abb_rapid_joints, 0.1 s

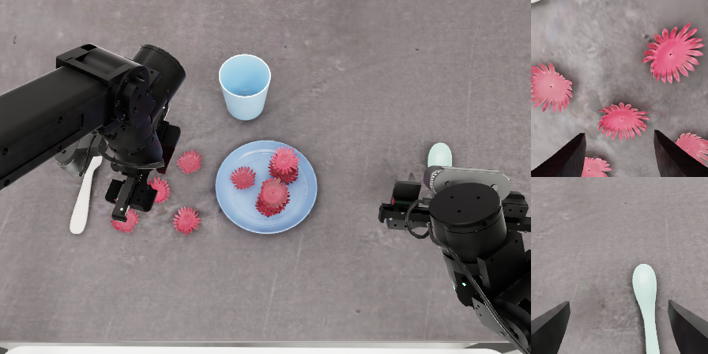R joints 35 49 28 -20 32 25, 266 -228 127, 82 -7 -57, -9 -100 0, 72. L joints -27 107 76 -59 2 -101, 299 147 39, -2 -4 -100, 97 -26 -1, 49. Camera -5 6 730, 42 -2 -91, 0 -100 2
T_ROB_R: MoveAbsJ [34.6,49.5,28.3,-19.9,31.7,24.9], vmax, fine, tool0;
T_ROB_R: g_MoveTo 71.9;
T_ROB_L: MoveAbsJ [-27.2,106.9,75.6,-58.8,1.6,-101.1], vmax, fine, tool0;
T_ROB_L: g_MoveTo 49.3;

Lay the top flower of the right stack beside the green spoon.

T_ROB_R: MoveAbsJ [37.9,64.2,42.2,-31.9,30.7,36.2], vmax, fine, tool0;
T_ROB_R: g_MoveTo 67.3;
T_ROB_L: MoveAbsJ [-27.0,104.5,76.7,-62.6,1.6,-94.3], vmax, fine, tool0;
T_ROB_L: g_MoveTo 48.6;
